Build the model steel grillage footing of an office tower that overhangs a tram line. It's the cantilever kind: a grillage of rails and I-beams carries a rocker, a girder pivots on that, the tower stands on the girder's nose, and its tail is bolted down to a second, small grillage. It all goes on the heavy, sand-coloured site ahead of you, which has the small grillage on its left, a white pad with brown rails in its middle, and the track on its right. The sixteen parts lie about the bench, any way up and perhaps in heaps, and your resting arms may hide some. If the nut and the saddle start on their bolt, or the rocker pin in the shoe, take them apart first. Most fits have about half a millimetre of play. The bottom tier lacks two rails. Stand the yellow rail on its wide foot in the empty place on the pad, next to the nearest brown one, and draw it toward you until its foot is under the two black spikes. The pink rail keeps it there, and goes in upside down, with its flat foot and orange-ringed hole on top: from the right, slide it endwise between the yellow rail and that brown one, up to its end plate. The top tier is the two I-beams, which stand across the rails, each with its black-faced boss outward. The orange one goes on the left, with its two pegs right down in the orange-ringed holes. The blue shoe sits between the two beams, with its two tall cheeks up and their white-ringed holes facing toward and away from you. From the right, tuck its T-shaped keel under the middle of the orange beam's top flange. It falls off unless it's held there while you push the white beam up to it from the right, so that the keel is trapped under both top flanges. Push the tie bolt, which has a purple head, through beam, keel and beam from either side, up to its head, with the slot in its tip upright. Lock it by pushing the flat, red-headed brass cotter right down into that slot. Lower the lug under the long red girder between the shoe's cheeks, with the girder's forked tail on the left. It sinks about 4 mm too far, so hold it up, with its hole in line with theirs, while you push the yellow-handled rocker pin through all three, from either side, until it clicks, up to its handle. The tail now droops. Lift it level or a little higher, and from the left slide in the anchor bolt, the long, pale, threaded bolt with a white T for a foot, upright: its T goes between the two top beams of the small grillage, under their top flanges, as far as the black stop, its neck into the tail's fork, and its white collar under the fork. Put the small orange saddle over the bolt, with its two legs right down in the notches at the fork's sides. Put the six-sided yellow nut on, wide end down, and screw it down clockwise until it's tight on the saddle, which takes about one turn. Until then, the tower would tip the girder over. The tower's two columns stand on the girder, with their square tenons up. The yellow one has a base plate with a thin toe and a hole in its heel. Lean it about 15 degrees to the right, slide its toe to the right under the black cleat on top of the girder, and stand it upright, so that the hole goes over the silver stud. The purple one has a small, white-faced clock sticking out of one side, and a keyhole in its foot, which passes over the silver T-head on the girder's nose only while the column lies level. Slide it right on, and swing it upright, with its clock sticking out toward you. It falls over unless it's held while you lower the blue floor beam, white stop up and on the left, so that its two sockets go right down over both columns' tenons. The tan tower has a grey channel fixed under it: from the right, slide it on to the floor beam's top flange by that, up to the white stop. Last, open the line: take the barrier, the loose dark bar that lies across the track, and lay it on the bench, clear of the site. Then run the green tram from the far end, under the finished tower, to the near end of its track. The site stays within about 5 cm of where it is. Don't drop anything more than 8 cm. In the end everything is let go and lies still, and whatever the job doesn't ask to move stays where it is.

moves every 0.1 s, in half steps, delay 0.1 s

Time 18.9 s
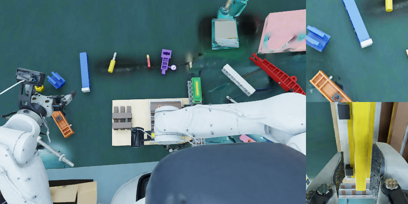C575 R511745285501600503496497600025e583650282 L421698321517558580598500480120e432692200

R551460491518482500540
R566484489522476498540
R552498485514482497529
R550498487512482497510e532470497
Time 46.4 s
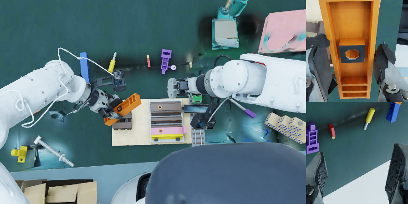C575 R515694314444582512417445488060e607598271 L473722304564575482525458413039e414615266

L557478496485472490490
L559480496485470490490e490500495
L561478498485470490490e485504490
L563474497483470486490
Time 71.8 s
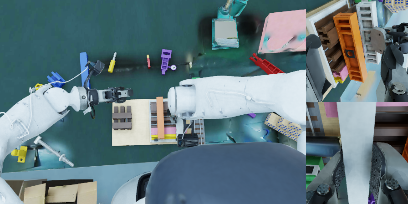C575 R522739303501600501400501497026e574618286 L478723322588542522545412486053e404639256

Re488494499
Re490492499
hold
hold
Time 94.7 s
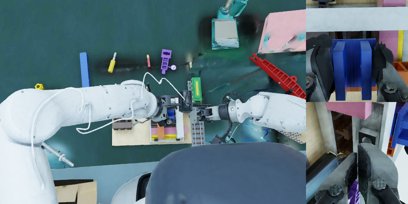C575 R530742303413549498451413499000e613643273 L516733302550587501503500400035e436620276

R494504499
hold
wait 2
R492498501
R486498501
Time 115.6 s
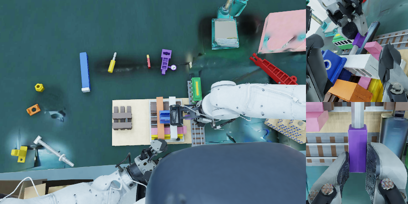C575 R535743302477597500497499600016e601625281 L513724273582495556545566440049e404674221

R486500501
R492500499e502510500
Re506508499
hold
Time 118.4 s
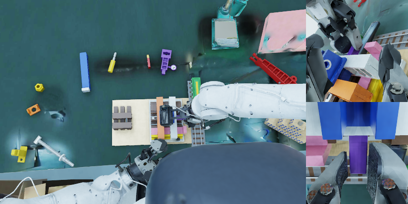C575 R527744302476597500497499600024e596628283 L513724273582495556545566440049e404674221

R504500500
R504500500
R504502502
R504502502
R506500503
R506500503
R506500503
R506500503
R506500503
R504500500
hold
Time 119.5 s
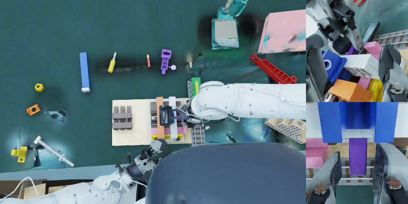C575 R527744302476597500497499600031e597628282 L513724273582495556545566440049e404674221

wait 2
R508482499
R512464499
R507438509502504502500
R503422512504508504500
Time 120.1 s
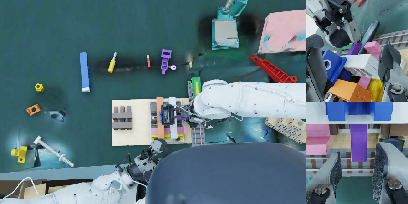C575 R529737302476597500499499600031e600624281 L513724273582495556545566440049e404674221

R487418527507518509536
R476426536509530511536e532488483
R470440539509534511523e523504488
R466454537509532513506
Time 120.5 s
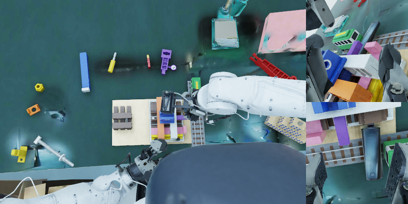C575 R525722309471595511518494598066e605620279 L513724273582495556545566440049e404674221

R466470535509532513500
R468480537509532511500
R466490535509532511500
R464496538509532513500
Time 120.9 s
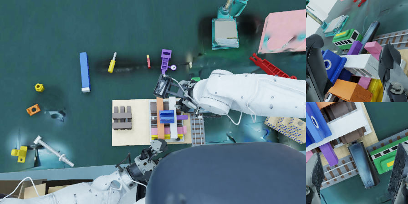C575 R520718316468592524540490591066e605621279 L513724273582495556545566440049e404674221

R466504537507532513500
R468508537509534511500
R466510537509534511500e477548510
R464512534507532513500e475554509
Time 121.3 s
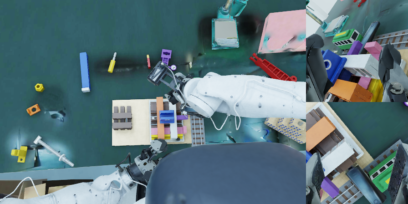C575 R514718325469587538562488577066e601627281 L513724273582495556545566440049e404674221

R466516537507532513500
R466520537509532511500
R466524537509534511500
R466528535507534513500
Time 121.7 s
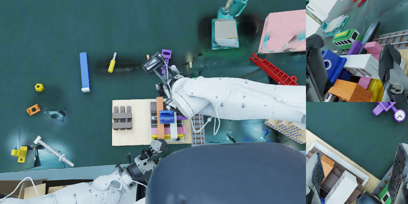C575 R507721333473581552580489559066e594637282 L513724273582495556545566440049e404674221

R466538535507534513500
R468546535507534513500
R471558531507530511500
R475558528505528509500
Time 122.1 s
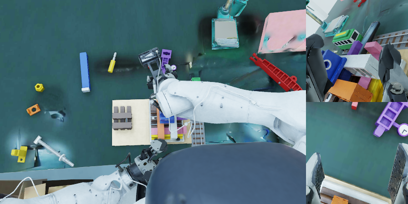C575 R500729343481575564594494534066e583652281 L513724273582495556545566440049e404674221

R480550518503522506500
R484540514503516506500
R491536513502514504500
R493532509502512504500
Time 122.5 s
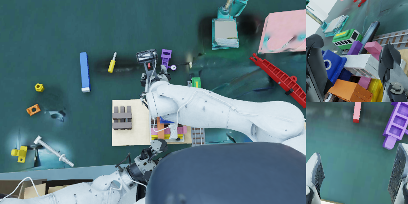C575 R497738347487572568598497522066e574661278 L513724273582495556545566440049e404674221

R491524507502508504500
R493522505500506502500
R495516506500506502500
R495514506502506502500
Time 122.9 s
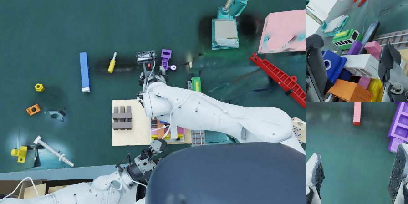C575 R496742348489572569598499517066e570665276 L513724273582495556545566440049e404674221

R495514506502506502500
R494516503
R494512503500504502500
R498506502
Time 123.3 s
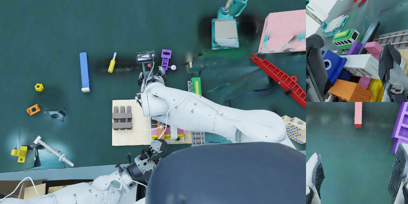C575 R495745349491571570599500514066e567667274 L513724273582495556545566440049e404674221

hold
hold
hold
R499508508500502500470
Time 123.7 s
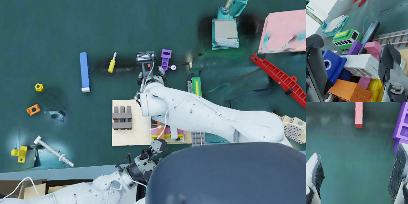C575 R495745349491571570599500513066e566668274 L513724273582495556545566440049e404674221

R498516516500502500470
R496520520500502500481
R498520520
R498522520
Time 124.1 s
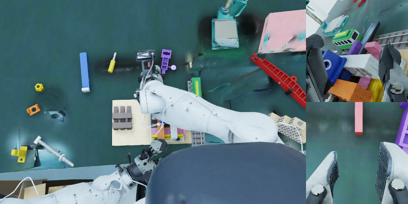C575 R495748353491571570599500512037e562668273 L513724273582495556545566440049e404674221

R500524520
R500522516
R501518512
R501510506
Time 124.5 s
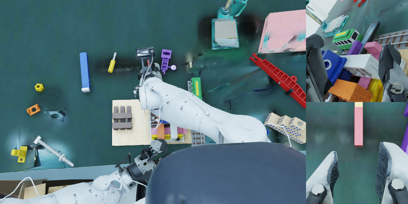C575 R494752357491571570599500512037e555668271 L513724273582495556545566440049e404674221

R501508506
R499510508
R499512508
R499510506
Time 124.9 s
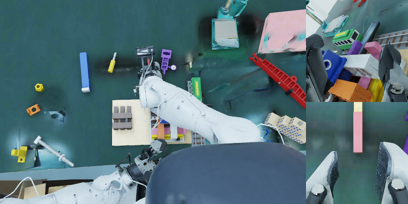C575 R494754359491571570599500512037e551668269 L513724273582495556545566440049e404674221

R499508506
R499508506
R500506502
hold
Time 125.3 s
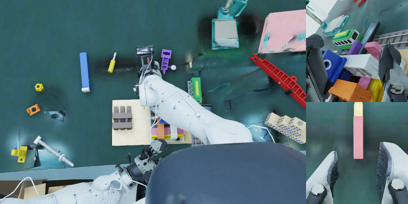C575 R494755360492571570599500512037e547668267 L513724273582495556545566440049e404674221

R500502498500500500464
R500500498500500500464
R500500500500500500478
R500500500500500500493
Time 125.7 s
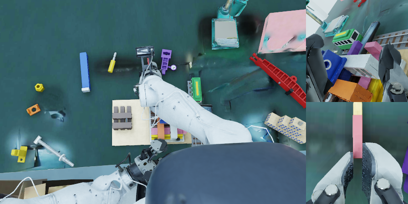C575 R494755360492571570599500512008e547668267 L513724273582495556545566440049e404674221

R500500500500500500494
R498500500500500500494
hold
hold
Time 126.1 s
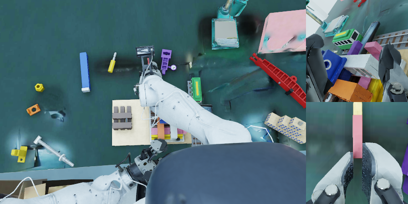C575 R494755360492571570599500511008e547668267 L513724273582495556545566440049e404674221

hold
hold
R498480496
R501458494
R498436496499500506494
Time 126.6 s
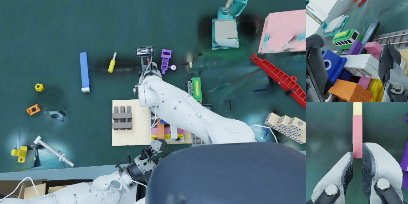C575 R494753359493571570599500511008e550668269 L513724273582495556545566440049e404674221

R499428492499504510494
R499444494499504508494
R497458494497508514494 L487490525488496497511e492496485
R501462490492516519494 L474480552479492492511e483486486
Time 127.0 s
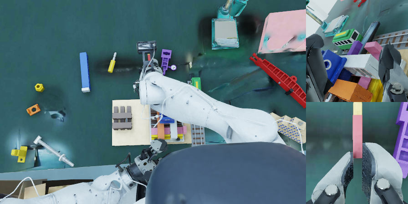C575 R494741357491572569600507507008e563665275 L512724274582497557546563438053e403673221

R505466494492516517494 L472474551483492490507
R503470492492514519494 L475474550483494492500
R503470488492516521494 L472472557479492492500
R505474490494516519494 L474472554485492492500
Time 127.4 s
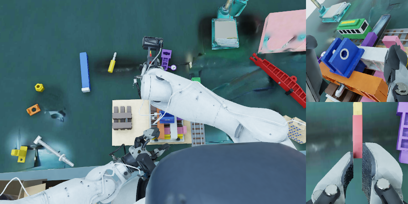C575 R495734355488575565598521494008e569666275 L506720286578501562554549432059e400670220

R501476488492516519494 L476472552485492492500
R503476486490518521494 L472472557479492492500
R508470497496512516494 L474472552483494492500
R507474495496512516494 L474472552485492492500
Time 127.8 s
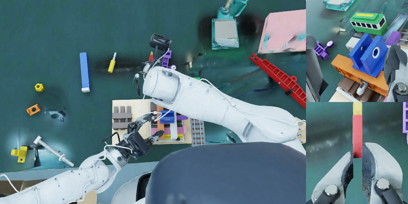C575 R495730353485577562593533482008e573665276 L501716295575505566560537429059e397666221

R505476488492518519494 L472474557479492492500
R505476492494514517494 L476474552483494492500
R505476494494514519494 L476472554485492492500e494492499
R505478488490518523494 L476472558479492492500e496494500
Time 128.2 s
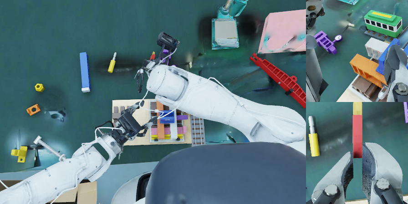C575 R497725351481577560584545469008e578665276 L496711307572512569566521428059e395663223

R503482488492514517494e518502498 L479476550483492492500
R505480490492516519494 L499482552490494495500
R505476488492520523494 L516490562490496497500
R505484490494514517494 L513490546
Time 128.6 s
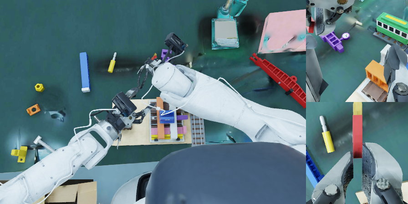C575 R497721348477578558571554455008e582667274 L495708318569517570570510429059e396663224

R503486486492514519494e520500498 L504492519
R505480486489520525494e524500497
R509474489491522525494
R506476485489524529494
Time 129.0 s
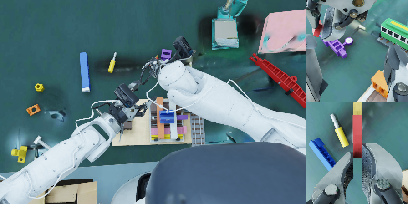C575 R498718346472578556557560444008e585669272 L495707321569517571570510429059e398664226

R504480482487524529494e524510486
R506478485487522529494e527502491
R509476487491522527494
R508476485489524527494
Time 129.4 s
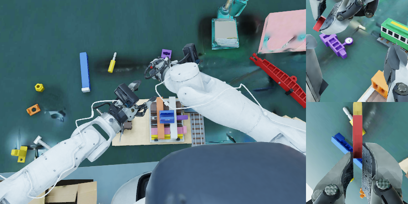C575 R499713343464576555528565429008e590673268 L495707321569517571570510429059e398664227

R506480481487522527494
R506478485489522529494
R508480485489524529494
R508482485489524529494
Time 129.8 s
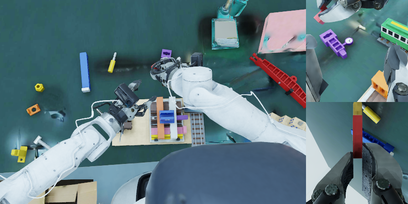C575 R500709340459573555505562421008e592677263 L495707321569517571570510429059e398664227

R506482483489522529494
R508484483487522527494
R508484483487524527494
R508484485489524529494
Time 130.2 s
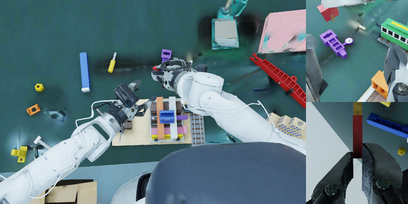C575 R501705337454569556479553418008e594682257 L495707321569517571570510429059e398664227

R506488483489522529494
R506490483489522529494
R506490483489522529494
R506492483487522529494
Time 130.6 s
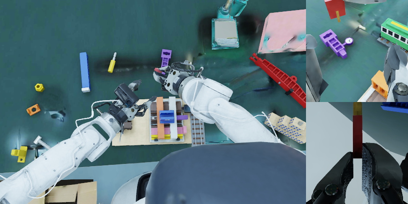C575 R503703334449563559452536420008e595687249 L495707321569517571570510429059e398664227

R503496488492512517494
R501496490495510514494
R503494490494516519494
R501496488494514519494
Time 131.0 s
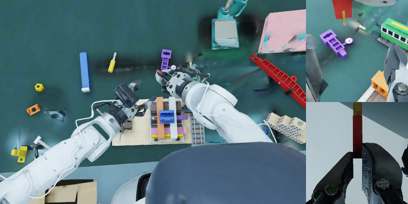C575 R504702332448559562439524425008e595690243 L495707321569517571570510429059e398664227

R501500486492514519494
R503498486492516521494
R501500488492514519494
R501500494495508510494e488510479
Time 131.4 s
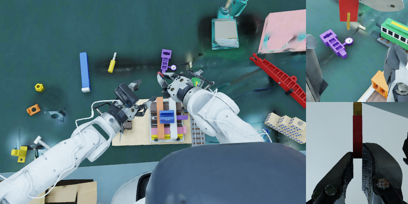C575 R505702330447556564429512430008e594693238 L495707321569517571570510429059e398664227

R498498498
R500496498
hold
hold
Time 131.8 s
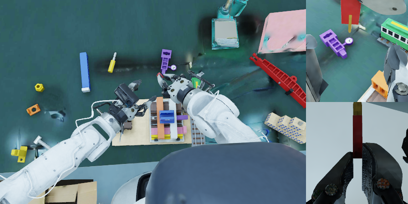C575 R505702329447556564427509432008e593694236 L495707321569517571570510429059e398665227

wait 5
L512504517507502507491
L523506533515502514491
L517504526509500511494
L516504520
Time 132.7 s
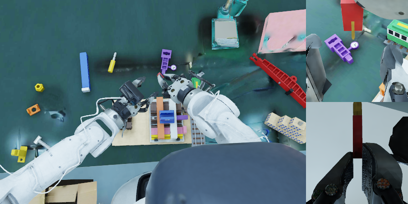C575 R505702329447555564427509432008e593694236 L498708325568517571569519430051e401666230

L518504518
L520504516
L515506514
L509504509
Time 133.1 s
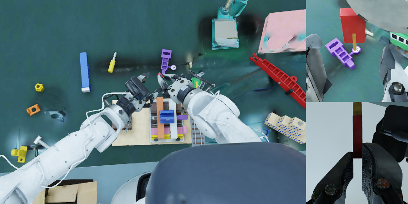C575 R505702329447555564427509432008e593694236 L502708329568517571569519430051e404668233

L507504507
L509504507
L509504507
L510504505
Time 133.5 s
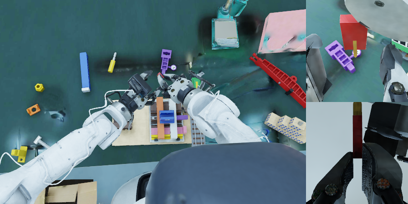C575 R505702329447555564427509432008e593694236 L503709331568517571569519430051e405669235

L508504505
L508504505
L504504502
hold
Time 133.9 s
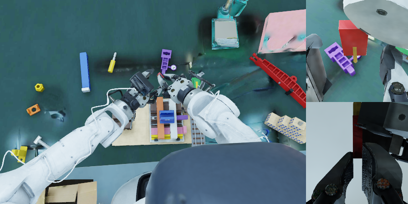C575 R505702329447555564427509432008e593694236 L504709332568517571569519430051e407670236

L500502498500502500460
L502502498500502500460
L500500500502500500463
L500500500502500500480
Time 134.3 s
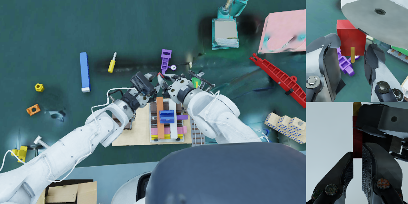C575 R505702329447555564427509432008e593694236 L504709332568517571568519429021e407670236

L500500500500500500480
L500500498500500500480
L500500498
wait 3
R498500500500498500516
R498500500500500500516
R500500502500500500512
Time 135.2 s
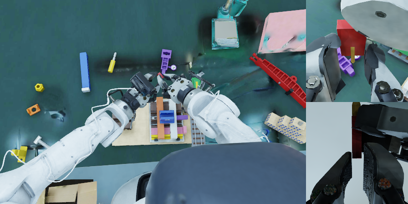C575 R505702329447555564428509432021e593694236 L505709332568517571568519430021e407670236

hold
hold
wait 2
R514486485
R525472470
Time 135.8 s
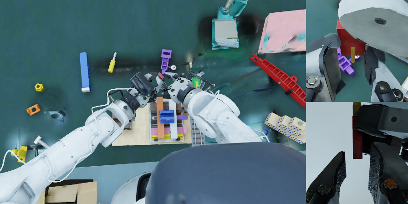C575 R506701328447556564428509431022e594694235 L505709332568517571568519430021e407670236

R532466463
R532468461
R518482478
R505494492
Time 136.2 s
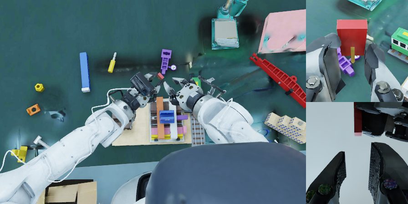C575 R511696322447555564428510431022e598693232 L505709332568517571568519430021e407670236

hold
hold
R505514472486504501500 L496512481496514500490
R510526445472508499500 L492524461490528501490
R505518454480506500500 L484522476492520503490
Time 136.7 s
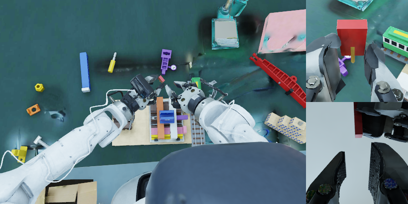C575 R512699316449562559426503433022e599694230 L505712326576519562560516422021e405668236

R505516456480504502500 L486516478494520501490
R508528443472506501500 L492522463492528501490
R505518456480506500500 L486520476494520501490
R505518454478506500500 L488520477494520501490
